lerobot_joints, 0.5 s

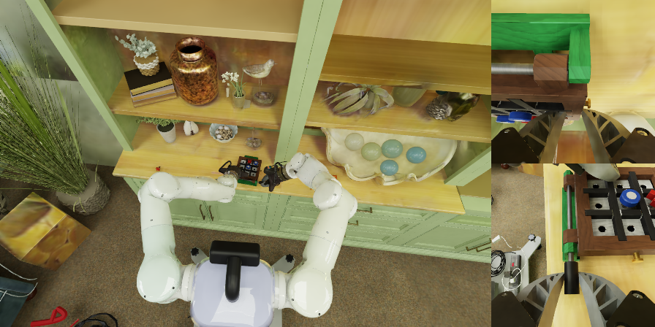R joints 8 -67 -59 -58 86 -5 46, 547 -83 36, 9 59 -80, 99 -16 0, 13. L joints -1 -70 42 -85 51 14 -38, 626 52 45, 77 -14 -62, 15 99 -3, 16. Camera -100 -33 1222, 54 3 -84, 7 -100 1
{"right_j1.pos": 7.5, "right_j2.pos": -66.9, "right_j3.pos": -59.3, "right_j4.pos": -57.9, "right_j5.pos": 86.2, "right_j6.pos": -5.3, "right_j7.pos": 45.9, "right_grip.pos": 17, "left_j1.pos": -0.8, "left_j2.pos": -70.3, "left_j3.pos": 42.1, "left_j4.pos": -85.0, "left_j5.pos": 51.4, "left_j6.pos": 14.1, "left_j7.pos": -37.9, "left_grip.pos": 20}

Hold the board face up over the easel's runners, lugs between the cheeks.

{"right_j1.pos": 7.3, "right_j2.pos": -67.6, "right_j3.pos": -59.1, "right_j4.pos": -57.8, "right_j5.pos": 86.5, "right_j6.pos": -4.9, "right_j7.pos": 45.5, "right_grip.pos": 0, "left_j1.pos": -0.8, "left_j2.pos": -70.3, "left_j3.pos": 42.1, "left_j4.pos": -85.0, "left_j5.pos": 51.4, "left_j6.pos": 14.2, "left_j7.pos": -37.9, "left_grip.pos": 0}
